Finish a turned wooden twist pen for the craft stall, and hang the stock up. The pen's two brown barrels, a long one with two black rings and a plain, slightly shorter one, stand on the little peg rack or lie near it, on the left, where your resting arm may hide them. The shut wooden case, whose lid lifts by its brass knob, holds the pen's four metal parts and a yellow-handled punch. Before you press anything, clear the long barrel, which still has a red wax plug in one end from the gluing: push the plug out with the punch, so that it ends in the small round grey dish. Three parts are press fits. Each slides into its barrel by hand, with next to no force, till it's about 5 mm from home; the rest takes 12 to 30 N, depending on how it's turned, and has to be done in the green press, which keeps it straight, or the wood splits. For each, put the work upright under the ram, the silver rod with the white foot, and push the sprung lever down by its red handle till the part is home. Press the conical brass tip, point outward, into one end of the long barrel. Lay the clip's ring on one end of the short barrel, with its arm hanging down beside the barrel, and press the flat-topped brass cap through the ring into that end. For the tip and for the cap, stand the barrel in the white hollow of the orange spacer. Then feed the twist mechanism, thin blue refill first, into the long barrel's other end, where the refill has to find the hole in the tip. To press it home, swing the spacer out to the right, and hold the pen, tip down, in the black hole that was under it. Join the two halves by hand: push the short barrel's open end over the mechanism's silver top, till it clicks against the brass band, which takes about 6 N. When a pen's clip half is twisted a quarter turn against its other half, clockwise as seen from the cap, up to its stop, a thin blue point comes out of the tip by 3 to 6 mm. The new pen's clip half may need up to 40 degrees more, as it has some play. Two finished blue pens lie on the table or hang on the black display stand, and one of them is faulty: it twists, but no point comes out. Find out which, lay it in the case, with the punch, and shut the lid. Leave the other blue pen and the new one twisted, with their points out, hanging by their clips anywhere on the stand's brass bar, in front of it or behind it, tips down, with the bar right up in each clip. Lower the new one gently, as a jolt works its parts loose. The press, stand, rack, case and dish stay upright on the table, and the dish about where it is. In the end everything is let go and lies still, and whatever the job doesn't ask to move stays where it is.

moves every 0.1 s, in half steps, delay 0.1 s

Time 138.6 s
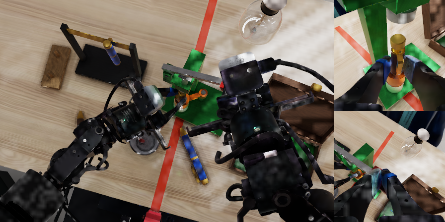C577 R527631294494563577595481523000e570614219 L511679300583529548550500413015e438642236

R527560484493520521500e491526446
R524564483491520521500e484532450
R517566485492520523500
R509568487494518522500
R503562489493516521500
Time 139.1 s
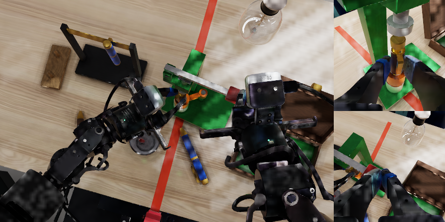C577 R533643292495563578600498508000e568619208 L511679300583529548550500413015e438642236

R499554490493514519500
R498544492494510516500e471534479
R496540495494510514500e467534480
R496538495494510514500
R495538497496510514500
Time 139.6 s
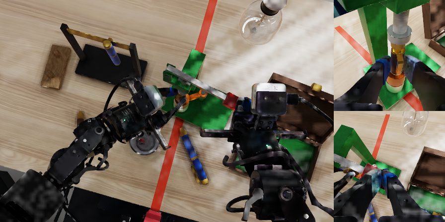C577 R534652292495562578599511497000e563625203 L511679300583529548550500413015e438642236

R492546492491508513500
R488554487487508514500
R488552480485504513500e469524486
R486548481485504513500e467524484
R487534491493506510500
